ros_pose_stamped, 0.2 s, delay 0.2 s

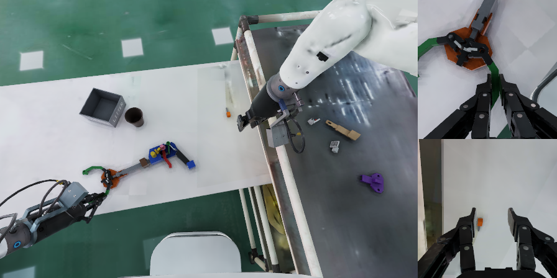R 391 -163 182, 2 10 -99, -31 95 9, 41. L 177 337 41, 38 -32 -87, -64 -77 0, 10. Camera 138 0 809, 32 -6 -95, -2 -100 5
right_pose: {position: {x: 0.3913, y: -0.1635, z: 0.1819}, orientation: {x: -0.157, y: 0.986, z: 0.047, w: 0.019}}
right_gripper: {position: 0.0413}
left_pose: {position: {x: 0.1773, y: 0.3367, z: 0.0409}, orientation: {x: 0.910, y: -0.327, z: 0.238, w: 0.087}}
left_gripper: {position: 0.0099}

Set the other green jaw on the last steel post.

right_pose: {position: {x: 0.3915, y: -0.1636, z: 0.1818}, orientation: {x: -0.157, y: 0.986, z: 0.048, w: 0.019}}
right_gripper: {position: 0.0417}
left_pose: {position: {x: 0.1774, y: 0.3359, z: 0.0307}, orientation: {x: 0.910, y: -0.327, z: 0.238, w: 0.088}}
left_gripper: {position: 0.0000}
